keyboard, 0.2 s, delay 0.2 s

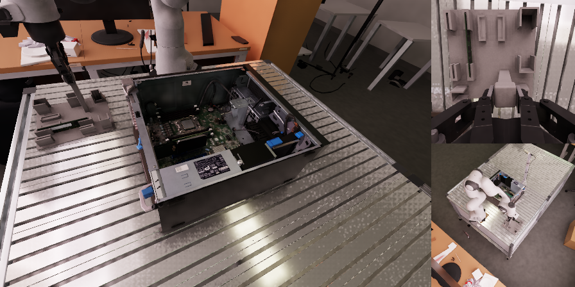R -413 352 538, 0 100 0, -50 0 86, 27. Camera 585, 9 75 65, 99 -12 0

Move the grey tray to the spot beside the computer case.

> r3 z15
